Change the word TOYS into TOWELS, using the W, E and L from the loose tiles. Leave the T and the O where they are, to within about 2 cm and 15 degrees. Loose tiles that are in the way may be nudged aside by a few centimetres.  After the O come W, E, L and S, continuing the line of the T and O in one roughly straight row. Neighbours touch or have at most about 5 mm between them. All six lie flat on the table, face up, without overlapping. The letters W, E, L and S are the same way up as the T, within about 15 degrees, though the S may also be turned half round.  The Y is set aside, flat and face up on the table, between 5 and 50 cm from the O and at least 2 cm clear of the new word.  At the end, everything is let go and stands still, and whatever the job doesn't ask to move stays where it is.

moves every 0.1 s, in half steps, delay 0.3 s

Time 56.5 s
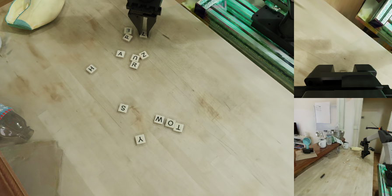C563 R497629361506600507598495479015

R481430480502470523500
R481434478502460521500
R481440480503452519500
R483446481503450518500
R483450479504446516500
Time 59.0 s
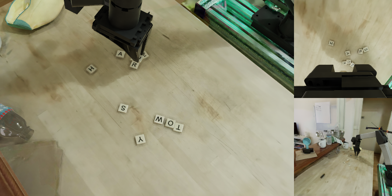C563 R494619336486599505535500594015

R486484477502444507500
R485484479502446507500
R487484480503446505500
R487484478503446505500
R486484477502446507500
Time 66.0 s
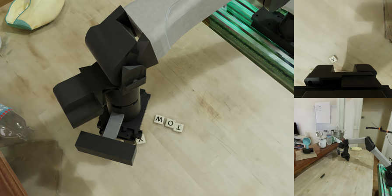C563 R490630308496600495402497521017

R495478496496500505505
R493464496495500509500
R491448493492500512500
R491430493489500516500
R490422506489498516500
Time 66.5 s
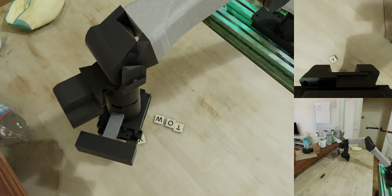C563 R490630308496600495402497521024

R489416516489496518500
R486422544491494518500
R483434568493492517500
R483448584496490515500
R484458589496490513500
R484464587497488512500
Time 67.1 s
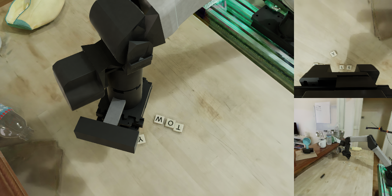C563 R490623312491599492402493520024

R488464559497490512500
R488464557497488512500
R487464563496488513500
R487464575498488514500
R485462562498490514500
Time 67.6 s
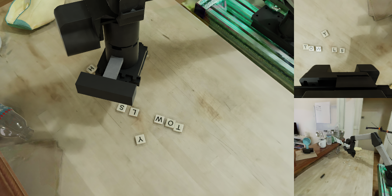C563 R488621330490599493402492517024

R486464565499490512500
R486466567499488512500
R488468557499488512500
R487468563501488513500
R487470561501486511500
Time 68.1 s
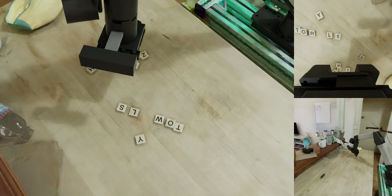C563 R486621344490599493401491514024

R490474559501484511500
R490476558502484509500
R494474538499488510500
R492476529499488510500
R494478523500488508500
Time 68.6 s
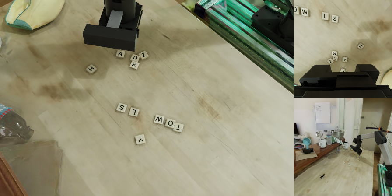C563 R485622357491599494401491509024

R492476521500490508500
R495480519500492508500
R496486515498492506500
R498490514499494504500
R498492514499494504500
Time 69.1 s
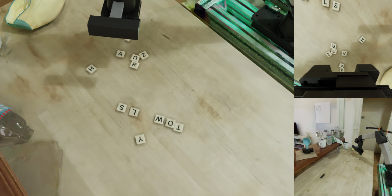C563 R485622363491599494400491503024

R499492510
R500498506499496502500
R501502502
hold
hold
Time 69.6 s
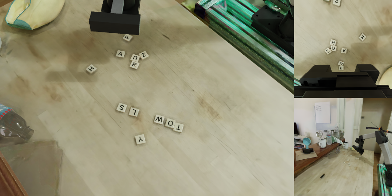C563 R484623366491599494400491500024

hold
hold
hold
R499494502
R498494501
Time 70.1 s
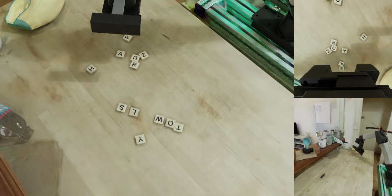C563 R484623366492599493400492500024

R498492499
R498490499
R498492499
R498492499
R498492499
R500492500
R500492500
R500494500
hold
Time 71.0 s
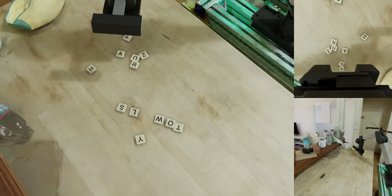C563 R484624366492599493400492499024

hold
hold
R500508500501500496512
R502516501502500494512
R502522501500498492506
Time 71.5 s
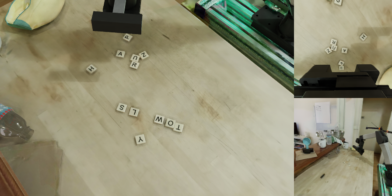C563 R484623366491599493400491499024

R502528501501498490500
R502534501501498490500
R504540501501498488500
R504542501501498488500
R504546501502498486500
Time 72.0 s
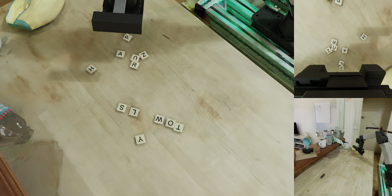C563 R484623366491599493400491499036

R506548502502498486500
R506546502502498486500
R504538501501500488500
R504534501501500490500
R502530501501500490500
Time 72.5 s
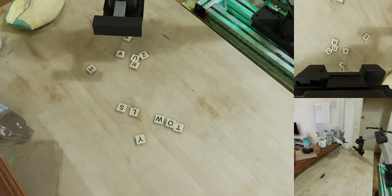C563 R485625366493600493400493498036

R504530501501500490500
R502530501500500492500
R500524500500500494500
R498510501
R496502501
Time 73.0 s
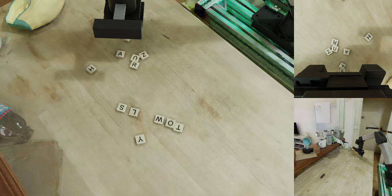C563 R485628366496600493400496498036

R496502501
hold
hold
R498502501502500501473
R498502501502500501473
